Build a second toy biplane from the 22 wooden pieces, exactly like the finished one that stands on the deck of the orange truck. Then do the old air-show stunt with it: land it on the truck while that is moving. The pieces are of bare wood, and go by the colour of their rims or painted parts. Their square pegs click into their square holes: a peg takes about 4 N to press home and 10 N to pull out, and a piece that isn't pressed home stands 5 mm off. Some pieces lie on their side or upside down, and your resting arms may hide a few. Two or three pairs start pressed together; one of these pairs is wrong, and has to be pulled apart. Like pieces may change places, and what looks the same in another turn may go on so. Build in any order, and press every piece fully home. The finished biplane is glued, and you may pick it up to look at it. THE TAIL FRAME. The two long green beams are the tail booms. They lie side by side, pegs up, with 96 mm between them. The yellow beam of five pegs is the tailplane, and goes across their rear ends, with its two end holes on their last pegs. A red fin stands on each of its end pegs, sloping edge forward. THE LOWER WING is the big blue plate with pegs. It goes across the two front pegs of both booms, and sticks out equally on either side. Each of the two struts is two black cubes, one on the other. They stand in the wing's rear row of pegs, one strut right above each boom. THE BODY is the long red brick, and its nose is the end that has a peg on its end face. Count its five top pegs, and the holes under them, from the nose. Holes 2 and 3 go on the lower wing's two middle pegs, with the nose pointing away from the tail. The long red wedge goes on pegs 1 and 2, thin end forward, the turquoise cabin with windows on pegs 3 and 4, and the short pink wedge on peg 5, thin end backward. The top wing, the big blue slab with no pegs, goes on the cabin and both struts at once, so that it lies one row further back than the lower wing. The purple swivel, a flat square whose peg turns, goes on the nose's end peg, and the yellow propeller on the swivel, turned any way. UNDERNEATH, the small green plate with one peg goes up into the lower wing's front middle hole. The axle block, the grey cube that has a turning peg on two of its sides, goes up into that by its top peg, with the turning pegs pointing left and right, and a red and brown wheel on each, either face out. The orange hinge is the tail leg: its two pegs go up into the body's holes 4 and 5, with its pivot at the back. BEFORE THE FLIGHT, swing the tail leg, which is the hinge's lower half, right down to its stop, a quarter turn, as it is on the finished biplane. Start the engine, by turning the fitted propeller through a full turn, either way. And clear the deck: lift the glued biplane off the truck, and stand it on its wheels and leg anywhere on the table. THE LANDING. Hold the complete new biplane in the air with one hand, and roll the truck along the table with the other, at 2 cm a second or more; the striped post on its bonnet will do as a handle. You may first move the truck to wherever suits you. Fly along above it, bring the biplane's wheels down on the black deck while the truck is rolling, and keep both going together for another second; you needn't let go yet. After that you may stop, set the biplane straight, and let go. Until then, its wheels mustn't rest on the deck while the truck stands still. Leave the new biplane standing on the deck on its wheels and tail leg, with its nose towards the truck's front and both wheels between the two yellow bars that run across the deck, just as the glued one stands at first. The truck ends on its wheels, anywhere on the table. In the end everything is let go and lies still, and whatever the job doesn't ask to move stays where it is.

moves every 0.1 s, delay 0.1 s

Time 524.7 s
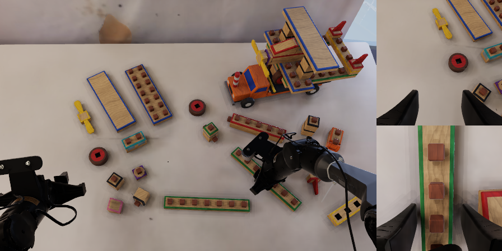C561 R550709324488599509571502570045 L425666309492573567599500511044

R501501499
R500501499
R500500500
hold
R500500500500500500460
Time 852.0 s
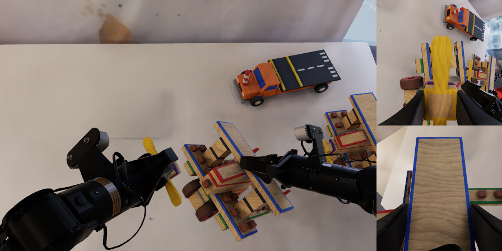C561 R531652313420547537558574533063 L489628297548570553569432526031

L529531497494501498490
L523525504
L513513505
L506503503
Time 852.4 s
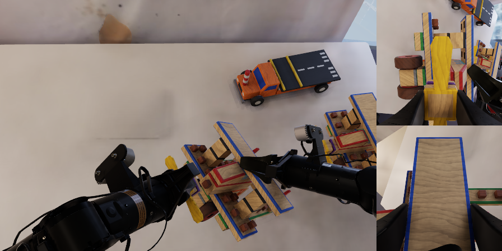C561 R531653313420547537558574533063 L498637294551572546567433531031

L503499501
L502500501
hold
hold
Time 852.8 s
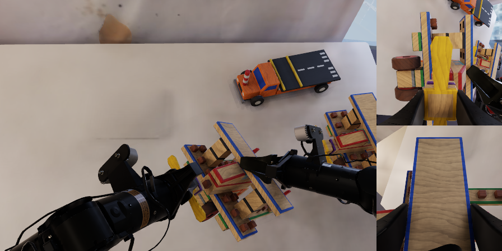C561 R531653313420547537558574533063 L499637295551572547566432531031

hold
hold
hold
hold
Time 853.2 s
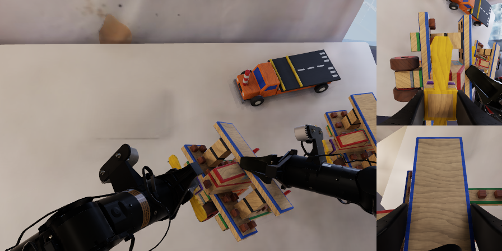C561 R531653313420547537558574533063 L499637295552571547566432530031

hold
L504503501499501501490
L508507502
L508507502
L507504502
L504503502
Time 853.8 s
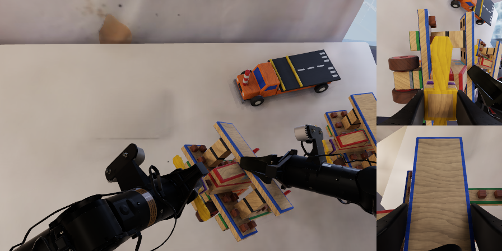C561 R531653313420547537558574533063 L501639296551572546567433530031

L503502501
hold
hold
hold
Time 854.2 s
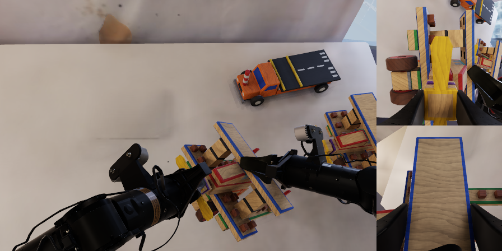C561 R531653313420547537558574533063 L502640296552572546567433530031

hold
L500501500
L500502501500499500490
L501503501
L502503501
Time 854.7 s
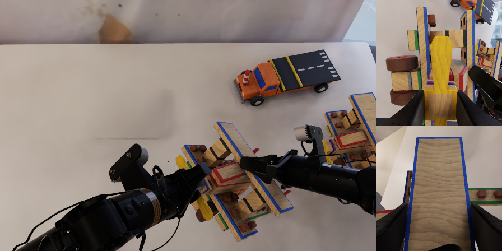C561 R531653313420547537558574533063 L502640296551572546567433531031

L502502501
L502502501
hold
hold
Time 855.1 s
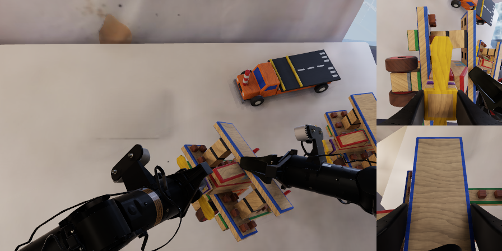C561 R531653313420547537558574533063 L503641296551572547567433531031

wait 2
L501501500
L501501501
L501502501
L501502501
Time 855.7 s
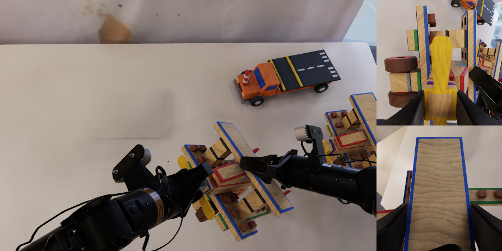C561 R531653313420547537558574533063 L503642296551572547567433531031

L502501501
L503501502
L504502502
L506503503
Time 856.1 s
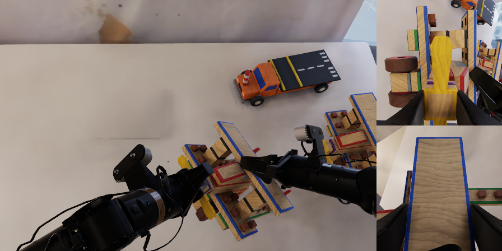C561 R531653313420547537559574533063 L503642297551572547567433531031

R499498499 L505502502
R498498499 L504502501
R498498499 L503501500
R498498499 L503501500
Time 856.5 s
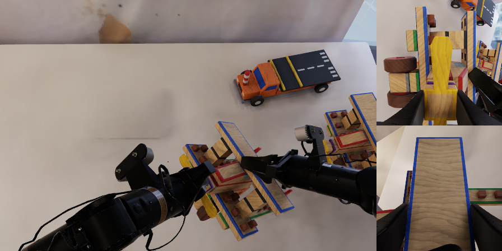C561 R532653314421548538560573533063 L504642297551572547567433531031

R498498499 L503501500
R498498499 L503501500
R498498499 L503501500
R498498499
hold
